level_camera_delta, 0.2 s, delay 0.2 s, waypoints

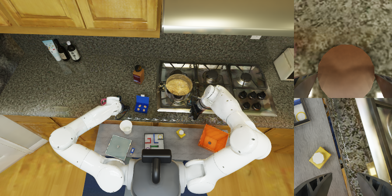R 276 1038 495, -25 97 8, 31 0 95, 30. L -202 1150 590, 2 91 41, 100 -1 -4, 75. Camera 1172, -1 86 51, 100 1 0

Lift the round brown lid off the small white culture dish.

R500500500 L500494499500500500459
